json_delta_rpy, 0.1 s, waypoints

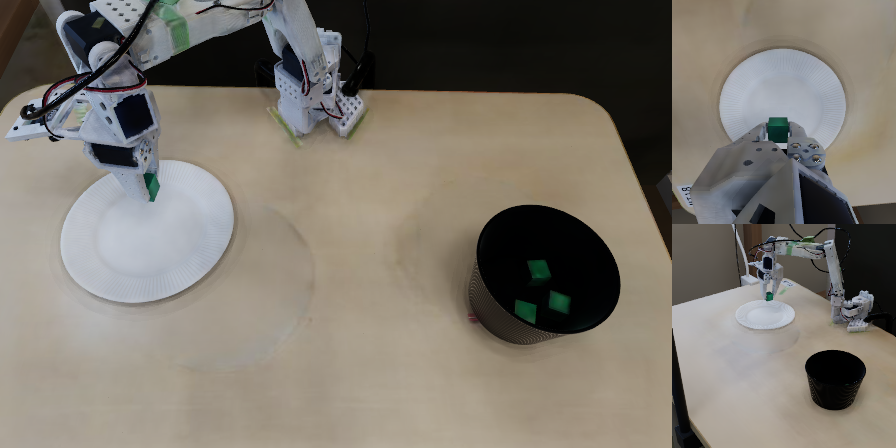R 160 -173 77, 1 -3 -100, 99 -15 2, 19. Camera 442 -14 451, -54 5 -84, 4 100 4

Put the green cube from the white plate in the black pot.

{"arm": {"position": {"x": 3.1, "y": 0.4, "z": 12.4}, "rotation": {"roll": -1.4, "pitch": -1.3, "yaw": 0.6}, "grip": 0.00}}
